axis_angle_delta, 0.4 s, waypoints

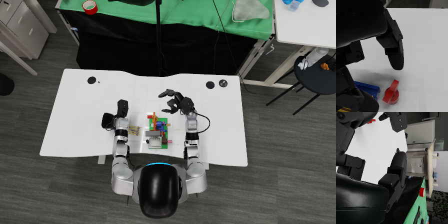R 362 -7 257, -19 98 -3, 96 19 19, 60, tips 1 49 136, -2 120 131, -42 45 65. L 359 269 54, 23 -10 -97, -40 -92 0, 54, tips 10 -53 129, 9 -117 134, -36 -43 61. Camera -3 -33 1091, 36 0 -93, -2 -100 0

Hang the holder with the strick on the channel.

right position: 0.0 0.0 0.0; gripper: 6.6; thumb: 0.0 0.1 0.0; index: 0.0 -0.1 0.0; middle: 0.0 0.0 0.0
left position: 0.2 -0.2 -0.6; rotation: 0.46 -0.80 -0.38 0.3; gripper: 5.0; thumb: 0.0 0.0 0.0; index: 0.0 0.0 0.0; middle: 0.0 0.0 0.0
